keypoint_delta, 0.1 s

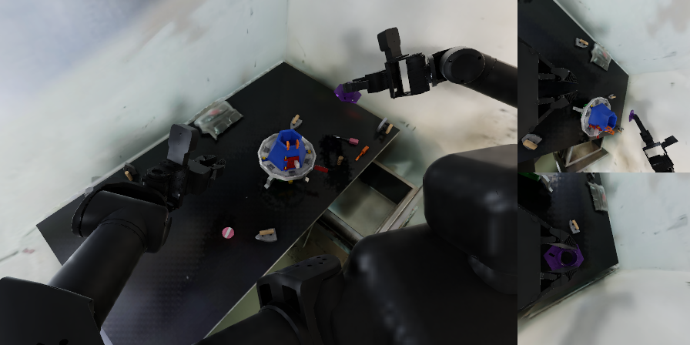R 302 606 745, -44 66 61, 85 8 53, 40. L -104 602 432, 38 58 72, 88 -1 -47, 17. Camera 767, 1 83 56, 100 -1 0

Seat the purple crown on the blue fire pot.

R492450487520494515450489475 L500500500504500498496500502
